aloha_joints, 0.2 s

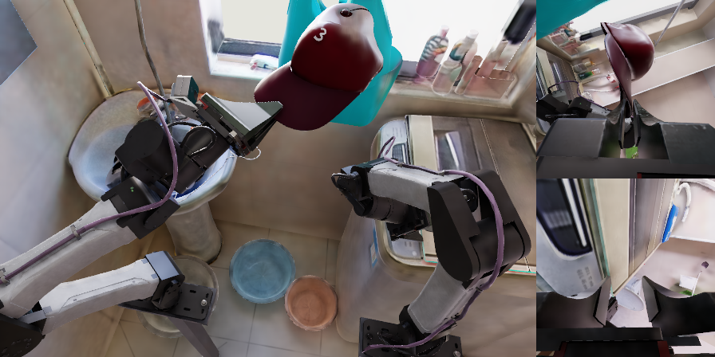R joints 31 98 55 -68 58 33, 228 -289 590, 28 -82 -50, 0 -52 85, 51. L joints -39 38 41 15 -3 -79, 204 67 918, 76 -56 32, -36 5 93, 12. Camera -200 -7 1288, 58 12 -80, 19 -98 0
[-0.684, 0.659, 0.720, 0.268, -0.044, -1.383, 0.14, 0.544, 1.705, 0.967, -1.193, 1.007, 0.581, 0.59]

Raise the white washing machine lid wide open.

[-0.684, 0.659, 0.720, 0.268, -0.044, -1.383, 0.00, 0.590, 1.769, 1.002, -1.404, 1.166, 0.703, 0.58]
